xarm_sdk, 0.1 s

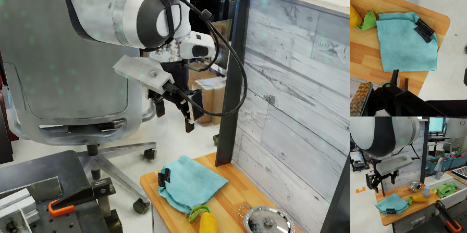R 544 300 168, 7 1 -100, -36 93 -1, 85. Camera 273 -305 590, 35 78 -52, 91 -41 0
arm.set_servo_cartesian([544.4, 300.3, 168.2, -179.3, 4.0, -158.8])
arm.set_gripper_position(850)

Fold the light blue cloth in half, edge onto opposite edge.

arm.set_servo_cartesian([541.8, 340.3, 101.2, -179.9, 5.8, -156.4])
